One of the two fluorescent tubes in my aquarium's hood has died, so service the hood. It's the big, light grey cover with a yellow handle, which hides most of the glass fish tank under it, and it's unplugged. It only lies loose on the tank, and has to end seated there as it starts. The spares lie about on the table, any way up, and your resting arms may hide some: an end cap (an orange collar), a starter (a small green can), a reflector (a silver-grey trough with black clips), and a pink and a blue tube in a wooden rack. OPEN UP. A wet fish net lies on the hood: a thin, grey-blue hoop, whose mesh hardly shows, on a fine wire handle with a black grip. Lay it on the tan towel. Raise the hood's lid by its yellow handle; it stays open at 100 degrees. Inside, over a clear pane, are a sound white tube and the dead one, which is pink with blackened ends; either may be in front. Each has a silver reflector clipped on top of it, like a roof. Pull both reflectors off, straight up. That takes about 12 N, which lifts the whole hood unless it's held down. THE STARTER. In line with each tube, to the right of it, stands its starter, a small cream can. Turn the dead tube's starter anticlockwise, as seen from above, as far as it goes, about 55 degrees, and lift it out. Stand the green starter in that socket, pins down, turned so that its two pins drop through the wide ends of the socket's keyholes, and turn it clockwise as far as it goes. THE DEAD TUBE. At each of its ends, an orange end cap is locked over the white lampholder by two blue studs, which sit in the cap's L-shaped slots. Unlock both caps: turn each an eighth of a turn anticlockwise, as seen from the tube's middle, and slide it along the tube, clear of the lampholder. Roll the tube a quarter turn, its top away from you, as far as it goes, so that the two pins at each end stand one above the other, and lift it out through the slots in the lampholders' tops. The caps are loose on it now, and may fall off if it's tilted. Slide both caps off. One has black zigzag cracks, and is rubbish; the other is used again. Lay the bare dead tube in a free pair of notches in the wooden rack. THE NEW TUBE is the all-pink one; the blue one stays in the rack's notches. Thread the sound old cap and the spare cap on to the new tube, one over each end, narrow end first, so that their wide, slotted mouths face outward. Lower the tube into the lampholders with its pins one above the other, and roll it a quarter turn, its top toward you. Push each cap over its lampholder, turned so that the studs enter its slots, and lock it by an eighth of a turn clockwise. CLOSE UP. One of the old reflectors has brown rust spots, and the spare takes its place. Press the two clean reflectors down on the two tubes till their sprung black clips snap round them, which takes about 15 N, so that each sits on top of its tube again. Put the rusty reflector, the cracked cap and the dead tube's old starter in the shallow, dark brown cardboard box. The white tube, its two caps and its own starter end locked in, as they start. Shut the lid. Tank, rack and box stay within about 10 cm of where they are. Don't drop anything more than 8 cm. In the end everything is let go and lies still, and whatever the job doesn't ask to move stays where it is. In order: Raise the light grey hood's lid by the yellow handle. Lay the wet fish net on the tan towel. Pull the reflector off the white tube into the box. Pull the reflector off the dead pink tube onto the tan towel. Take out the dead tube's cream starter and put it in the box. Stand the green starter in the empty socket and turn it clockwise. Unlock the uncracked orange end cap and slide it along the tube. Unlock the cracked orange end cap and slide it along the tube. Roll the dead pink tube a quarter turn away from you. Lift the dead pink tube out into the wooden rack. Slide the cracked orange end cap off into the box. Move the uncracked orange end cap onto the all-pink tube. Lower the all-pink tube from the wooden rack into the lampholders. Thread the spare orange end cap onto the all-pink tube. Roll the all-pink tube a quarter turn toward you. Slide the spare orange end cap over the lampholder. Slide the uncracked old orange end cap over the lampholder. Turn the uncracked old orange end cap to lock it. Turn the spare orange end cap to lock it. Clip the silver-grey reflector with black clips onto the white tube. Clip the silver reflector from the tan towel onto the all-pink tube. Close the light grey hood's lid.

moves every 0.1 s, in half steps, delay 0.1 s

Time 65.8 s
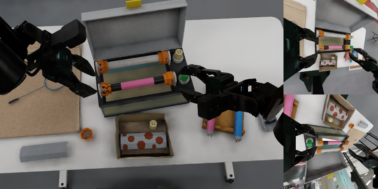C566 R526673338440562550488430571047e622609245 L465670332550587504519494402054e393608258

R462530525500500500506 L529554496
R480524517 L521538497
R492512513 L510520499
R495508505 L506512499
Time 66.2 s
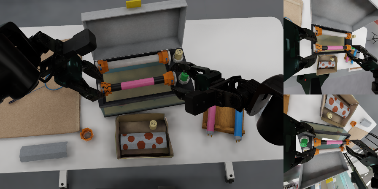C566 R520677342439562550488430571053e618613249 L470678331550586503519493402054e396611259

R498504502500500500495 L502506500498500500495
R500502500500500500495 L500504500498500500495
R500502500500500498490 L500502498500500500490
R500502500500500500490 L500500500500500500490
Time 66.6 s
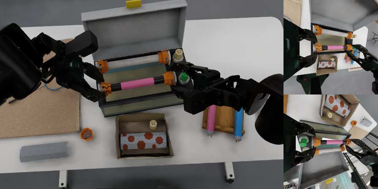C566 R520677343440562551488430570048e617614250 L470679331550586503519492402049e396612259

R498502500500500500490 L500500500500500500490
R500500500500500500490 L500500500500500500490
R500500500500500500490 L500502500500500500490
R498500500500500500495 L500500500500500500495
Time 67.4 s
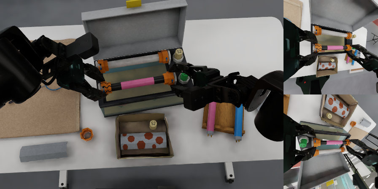C566 R520678342441568543486439578042e615613252 L470678332548587513519503402044e394612256

R498498500465500493500 L498502498535500507500
R498498502465500493500 L498502498535500507500
R500498502465500493500 L498502498537500507500
R500498502465500493500 L500502498537502509500
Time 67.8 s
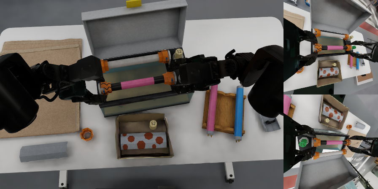C566 R520678342445580524484462591042e609612261 L470678332544582536519530407044e388614248

R500500502463500493500 L500504498535502509500
R500500502463500493500 L500502498535500507500
R500498502465502493500 L498502498537500507500
R500500502465502493500 L498502498537500507500
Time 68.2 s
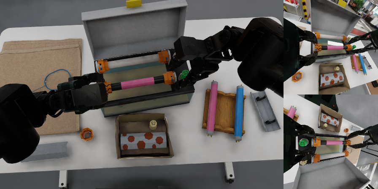C566 R520678341449586501483489598042e600610270 L470678333540572556516555418044e385615241

R500500502465500493500e436496542 L498504498535500507500e495520465
R502500502478500497500 L496504497520500505500e499516478
R501500504494502499500 L496504497
R492500501 L506502501
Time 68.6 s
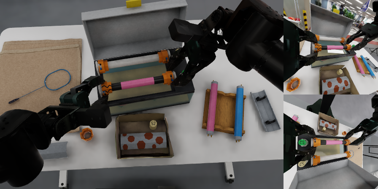C566 R520678341452586487482505598043e592609276 L470678333538563567514568428044e385618237

R482500498 L516502502
R476500497 L522502503
R473500494 L524500503
R484500498 L516500502
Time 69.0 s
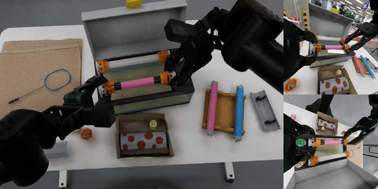C566 R516678341452587487483505598043e591610276 L473679333538564567514568428044e386620238

R492500499 L510500501
R498500500500500500514 L502500500500500500514
R500500500500500500510 L500500500500500500509
R500500500500500500508 L500500500500500500507
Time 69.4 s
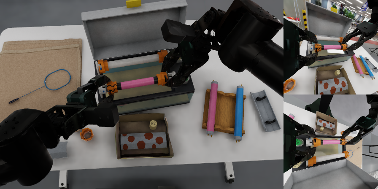C566 R515678341452587487483505598050e590610276 L475678333538564567514568428051e387620239

hold
hold
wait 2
R504480501510500503500 L490476485492500499500
R508458499522500505500 L478454469484500498500
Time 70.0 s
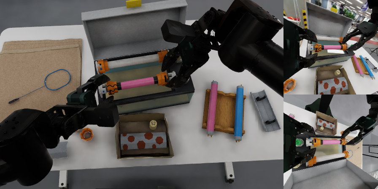C566 R515677341451587490483502598052e592610275 L474678332538566565514565425052e386619239

R495468493529500506500 L478444483478500495500
R476490485535498507500 L486452502473500494500
R469504476535496507495 L488452513473498494500
R473504478535498507495 L490452517473498494500
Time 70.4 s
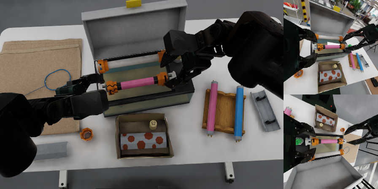C566 R513673340447584511484477596052e601611268 L471670328541577550516547413052e384613241

R470502480535498507492 L494454515473500492500
R471504476533498506494 L492454517473498492500
R471504478533498506493 L492456513471498494500
R471506476533498506500 L494456513471498494500
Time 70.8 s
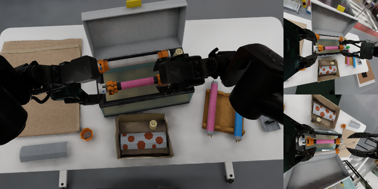C566 R507672338443575533485451586044e607615261 L469663328545584531518525405052e387610248

R482506481520498505500 L498470514484500496500
R486508482516498502500 L497478510486500496500
R485502492522500503500 L498482502482500496500
R482508481518498504500 L497476508484498496500
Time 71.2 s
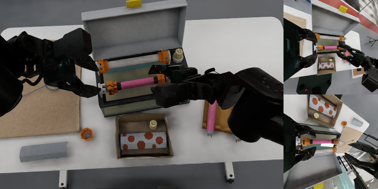C566 R503672336441567545487437576041e609618257 L469658330547586519518511402052e389606254

R490508487510498501500 L499484506490500499500
R491504491512500502495 L499492504
R487500492516500504495e500518482
R488506486514498504500
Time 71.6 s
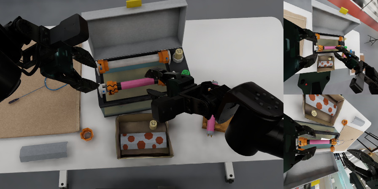C566 R501673335440561552488429569038e610620254 L468655330548586515519507402052e390605256

R487504490516498504500
R489502492512500502500
R495506489
R497500496
